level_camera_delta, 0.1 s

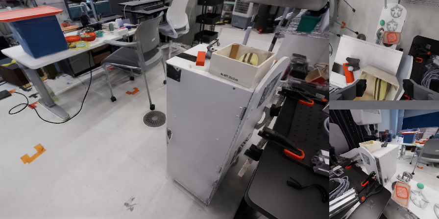R 300 105 514, -8 100 1, 92 7 -38, 65. Camera 239, 0 65 76, 100 1 0

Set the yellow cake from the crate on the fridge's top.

R474496472499504495503
